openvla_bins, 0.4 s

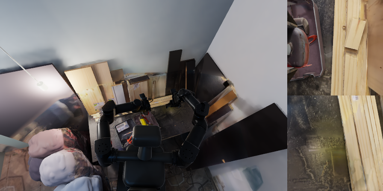R 283 123 1391, -2 50 87, 100 -7 7, 107. L 18 165 1390, -2 49 87, 95 -27 17, 64. Camera 1393, 2 -50 -87

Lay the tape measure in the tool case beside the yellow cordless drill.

134 124 129 128 128 128 255 137 128 136 128 127 127 118
